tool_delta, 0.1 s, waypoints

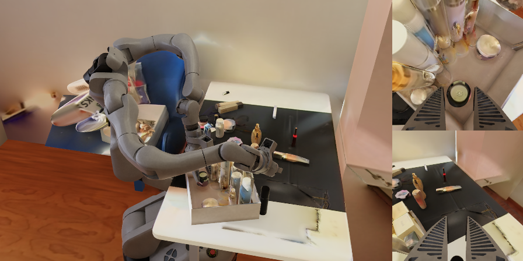R 327 1039 1243, 46 64 61, 80 0 -60, 41. L 32 1171 1349, 20 96 -19, -71 1 -71, 67. Camera 1248, 0 56 83, 100 0 0

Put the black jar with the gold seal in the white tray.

R500500500499500501501 L494502518500500500493
